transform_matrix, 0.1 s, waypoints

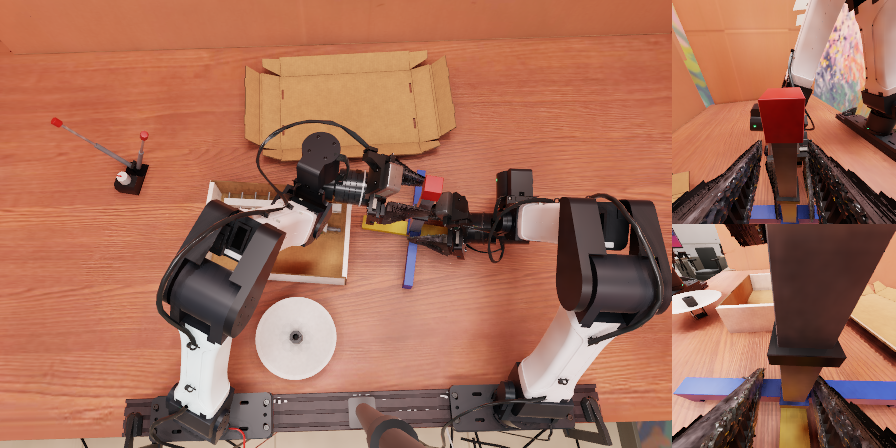R 317 -121 43, 17 93 -32, 98 -18 -1, 44. L 325 -112 167, -18 -98 -2, -98 18 -6, 46. Camera 38 30 885, 33 0 -95, -3 -100 -1
right matrix: 0.062 0.984 0.166 0.317 0.313 -0.177 0.933 -0.121 0.948 -0.006 -0.319 0.043; gripper: 0.044
left matrix: -0.058 -0.981 -0.184 0.325 -0.011 0.185 -0.983 -0.112 0.998 -0.055 -0.022 0.167; gripper: 0.046

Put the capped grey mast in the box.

right matrix: 0.073 0.984 0.165 0.316 0.349 -0.180 0.920 -0.122 0.934 -0.009 -0.356 0.024; gripper: 0.045
left matrix: 0.023 -0.982 -0.189 0.324 -0.005 0.189 -0.982 -0.111 1.000 0.024 -0.001 0.154
